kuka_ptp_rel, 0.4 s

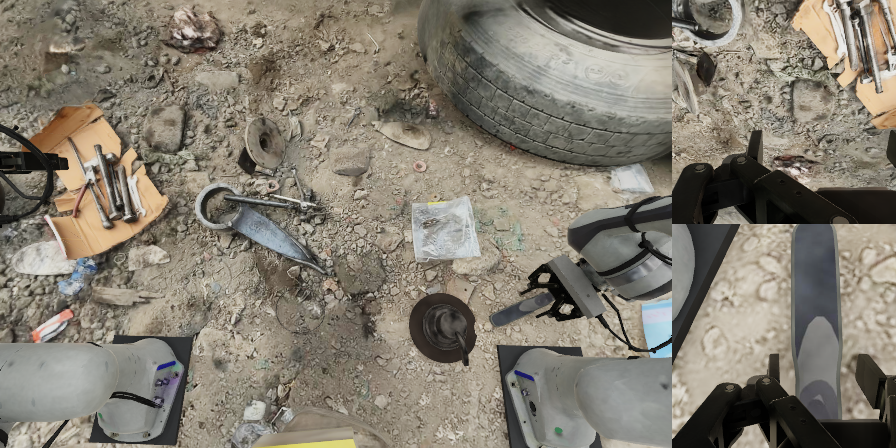R joints 3 5 -18 -171 38 146 15, 179 -487 33, -30 41 -86, 91 39 -13, 59. L joints 2 -62 9 -161 4 127 3, 350 536 422, 47 -3 -88, -2 100 -4, 88. Camera 58 -2 944, 34 3 -94, 2 -100 -2

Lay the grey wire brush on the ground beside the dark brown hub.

R: PTP_REL {A1 -5.60, A2 -16.62, A3 -6.38, A4 3.39, A5 -25.00, A6 -16.08, A7 16.13}
R: GRIP(58.3)
